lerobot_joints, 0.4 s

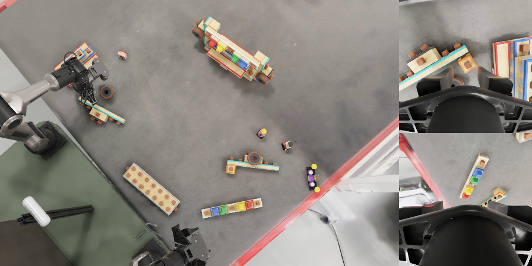R joints -11 45 -43 -2 57 3, 197 -348 213, 55 -12 -83, 23 97 1, 72. L joints 2 93 -55 4 66 9, 239 322 79, -13 7 -99, 17 98 5, 45. Camera 304 -226 1498, 10 10 -99, 74 -68 0
{"right_j1.pos": -10.7, "right_j2.pos": 44.8, "right_j3.pos": -42.7, "right_j4.pos": -2.4, "right_j5.pos": 57.1, "right_j6.pos": 3.2, "right_grip.pos": 83, "left_j1.pos": 1.5, "left_j2.pos": 93.3, "left_j3.pos": -54.7, "left_j4.pos": 4.4, "left_j5.pos": 66.4, "left_j6.pos": 8.8, "left_grip.pos": 52}

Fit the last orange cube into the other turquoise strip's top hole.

{"right_j1.pos": -10.7, "right_j2.pos": 44.8, "right_j3.pos": -42.7, "right_j4.pos": -2.4, "right_j5.pos": 57.1, "right_j6.pos": 3.2, "right_grip.pos": 84, "left_j1.pos": -3.2, "left_j2.pos": 92.4, "left_j3.pos": -54.3, "left_j4.pos": 9.8, "left_j5.pos": 67.4, "left_j6.pos": 22.3, "left_grip.pos": 53}
